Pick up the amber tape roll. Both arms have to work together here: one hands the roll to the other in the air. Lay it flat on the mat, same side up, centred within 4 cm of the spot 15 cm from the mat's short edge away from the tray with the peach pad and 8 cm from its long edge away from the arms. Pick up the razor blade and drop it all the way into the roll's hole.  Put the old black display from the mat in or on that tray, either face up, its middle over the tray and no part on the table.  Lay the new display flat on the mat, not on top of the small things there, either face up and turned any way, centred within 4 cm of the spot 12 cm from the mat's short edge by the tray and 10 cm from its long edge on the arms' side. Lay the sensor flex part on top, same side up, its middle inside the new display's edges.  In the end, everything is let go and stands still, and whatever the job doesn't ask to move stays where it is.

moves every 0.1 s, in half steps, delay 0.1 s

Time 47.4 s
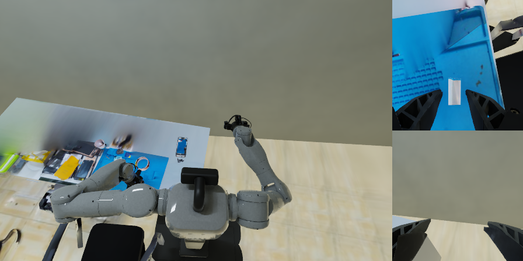C557 R564760438498557582600500503079e600741318 L419813348517598494463500407033e384699295

hold
L500500500500498502468
L500500500500498502468
L502500498500500500481
L502500498500502498485
L502500498500502498485
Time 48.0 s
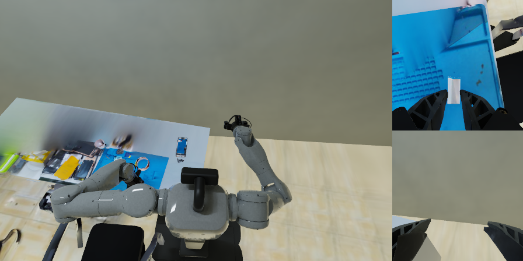C557 R564760438498557582600500503079e600741318 L419813348516598494464500407016e384699295

L498500500500500500485
L498488500
L498476500
L504468504
L504468506
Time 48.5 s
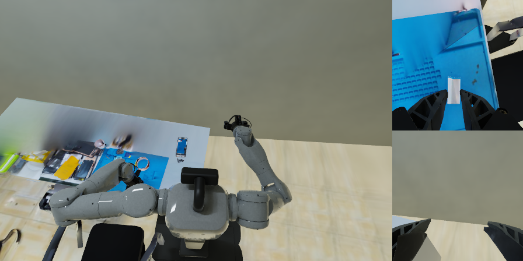C557 R564760438498557582600500503079e600741318 L418811347516598493464499407016e384699292

L502474506
L502474506
L502470504
L502468504
L502468504
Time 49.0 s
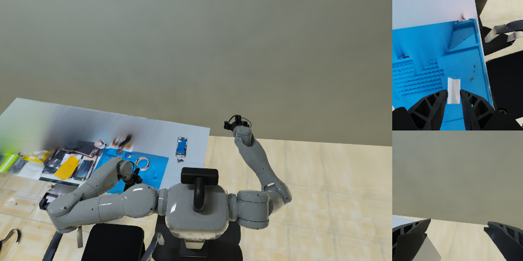C557 R564760438498557582600500503079e600741318 L419804347516598493464499407016e384700287

L502474506
L502484506
L502494504
hold
hold
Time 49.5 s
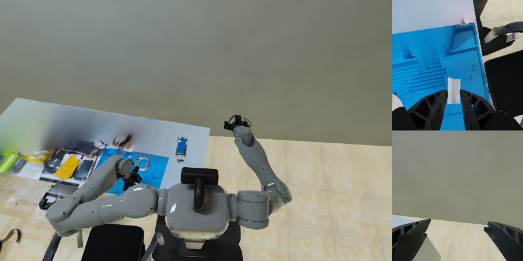C557 R564760438498557582600500503079e601741318 L419800348516598493464500407016e385701285

L498500508e498498508
L491502524498500500490e494490534
L480506549496498502490e491482570
L474506575496498502490e493474598
L475504597496496504490e500472618
L484502615500496504490e512474625
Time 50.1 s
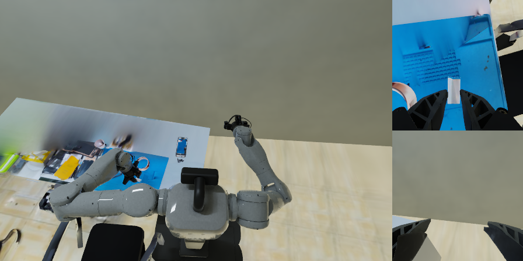C557 R564760438498557582600500503079e601741318 L416801359517598491465497406016e384697299

L500500622504496502490e522478621
L506494614504496502490e529478608
L513492597504498502490e530486586
L509494563504498500490e520492551
L503498526e509498518
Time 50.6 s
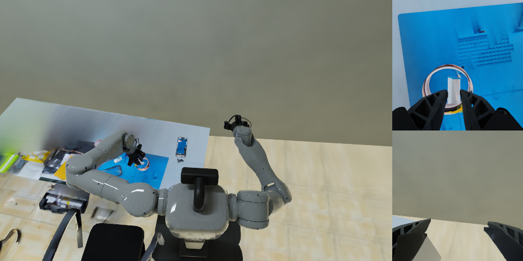C557 R564760438498557582600500503079e601741318 L418800385517598494468499405016e389692325

L498502504
hold
hold
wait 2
L500510500
L498522500
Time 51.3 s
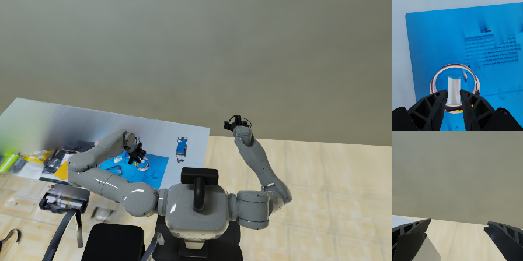C557 R564760438498557582600500503079e601741318 L418800387517598495469500405016e390692327

L496530498
L496532496
L496532496
L496522496
L496518496
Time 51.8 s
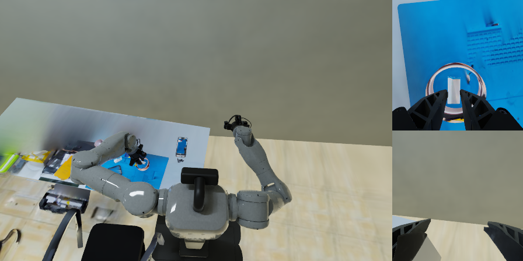C557 R564760438498557582600500503079e601741318 L418807387517598495469501405016e391694330

L500520498
L500518496
L498510496
L498504498500500500514
L498502500500500500512
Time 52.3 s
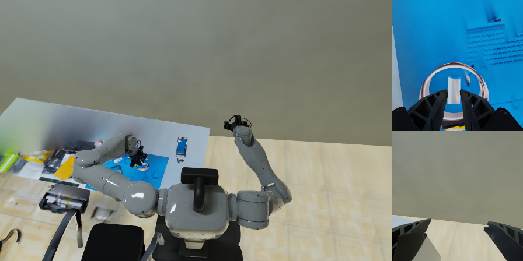C557 R564760438498557582600500503079e601741318 L418810387517598495469500405017e392695331

L498502498498500500509
hold
hold
hold
L500488498
L500476498
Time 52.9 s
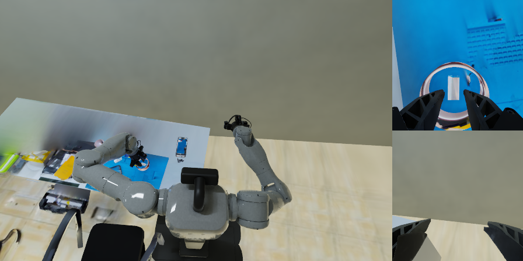C557 R564760438498557582600500503079e601741318 L418810387517598494469500405027e392695332

L500468502
L500468504
L502478504
L502478504502500500540
L500472500502500500540
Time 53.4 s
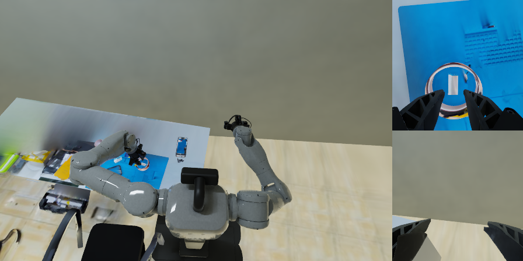C557 R564760438498557582600500503079e601741318 L418804387517598494469499405033e391693329

L500468504502500500539
L502468504502500500520
L502478504502500500508
L502488502
L500496502
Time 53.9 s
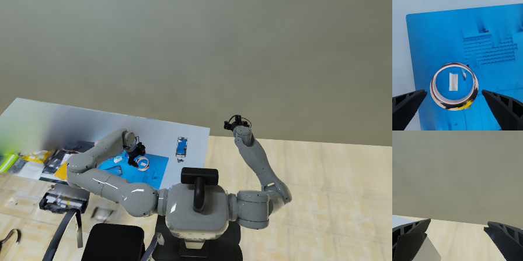C557 R564760438498557582600500503079e601741318 L418798387516598494469500405078e389692326

hold
hold
L502498510502506502500e504498508
L512498535508522506500e513498529
L533498564513544513500e529496556
L562498587517562517500e546498578
